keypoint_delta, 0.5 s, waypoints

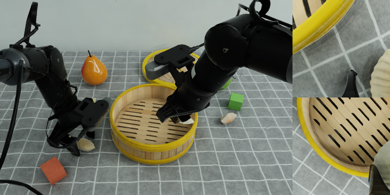R 69 368 349, -18 94 30, 80 -4 60, 24. L -151 483 364, 16 98 -9, -39 -2 -92, 56. Camera 503, 0 68 73, 100 0 0

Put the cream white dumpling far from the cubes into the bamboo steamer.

R469543564563500530533502482 L500500500502501504498500496
